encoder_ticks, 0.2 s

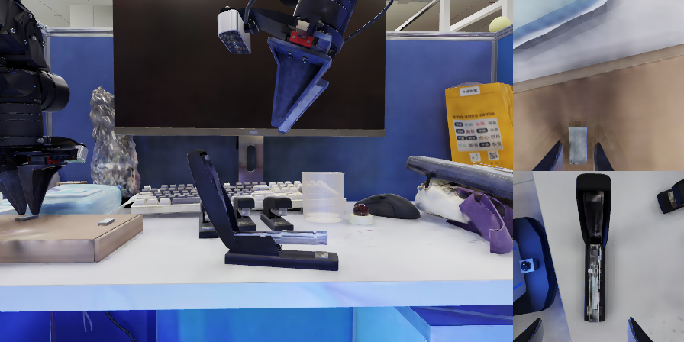R joints 32 111 106 -68 -16 -46, 340 -32 159, 5 36 -93, 99 -17 -2, 55. L joints 4 126 109 -65 0 15, 452 329 46, 8 -2 -100, -21 -98 0, 22. Camera -32 -5 117, 100 1 -4, 1 -100 0
2408,3309,3250,1272,1868,1525,55,2089,3484,3286,1306,2048,2222,22

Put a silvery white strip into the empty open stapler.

2408,3309,3250,1272,1868,1525,56,2089,3488,3285,1305,2049,2224,21
